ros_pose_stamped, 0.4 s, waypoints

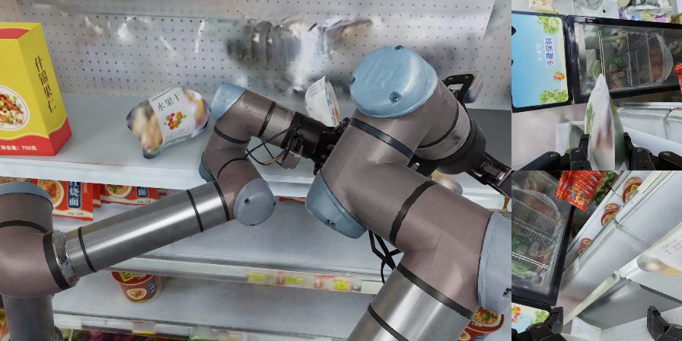R 343 -408 492, 56 -53 -64, 69 73 0, 88. L 464 -245 390, 12 -93 -35, 4 36 -93, 37. Camera -250 -248 877, 76 25 -59, 31 -95 0
right_pose: {position: {x: 0.3426, y: -0.4080, z: 0.4924}, orientation: {x: 0.334, y: 0.843, z: -0.156, w: 0.392}}
right_gripper: {position: 0.0876}
left_pose: {position: {x: 0.4636, y: -0.2451, z: 0.3901}, orientation: {x: -0.017, y: 0.822, z: -0.566, w: 0.064}}
left_gripper: {position: 0.0369}

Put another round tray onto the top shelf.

right_pose: {position: {x: 0.3428, y: -0.4080, z: 0.4924}, orientation: {x: 0.334, y: 0.843, z: -0.156, w: 0.392}}
left_pose: {position: {x: 0.5496, y: -0.1682, z: 0.4086}, orientation: {x: -0.012, y: 0.834, z: -0.538, w: 0.123}}
left_gripper: {position: 0.0003}
